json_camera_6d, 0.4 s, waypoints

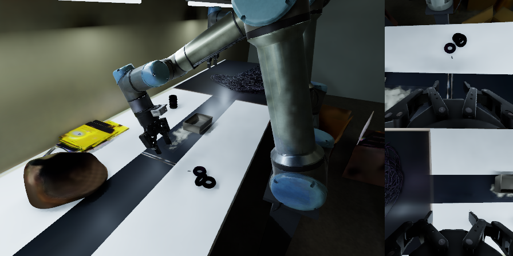R 123 -382 1275, -1 87 50, -48 44 -76, 87. L -112 76 793, 37 86 35, -45 50 -74, 64. Camera 536, 0 -87 -50
{"right": {"position": [0.123, -0.382, 1.275], "rotation": [0.877, 0.246, -0.413, -0.481, 0.436, -0.760], "gripper": 0.087}, "left": {"position": [-0.112, 0.076, 0.793], "rotation": [0.812, -0.118, -0.571, -0.448, 0.501, -0.741], "gripper": 0.064}}

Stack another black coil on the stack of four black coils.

{"right": {"position": [0.123, -0.382, 1.275], "rotation": [0.877, 0.245, -0.414, -0.481, 0.437, -0.760], "gripper": 0.088}, "left": {"position": [0.004, 0.144, 0.699], "rotation": [0.708, -0.241, -0.663, -0.410, 0.624, -0.665], "gripper": 0.064}}
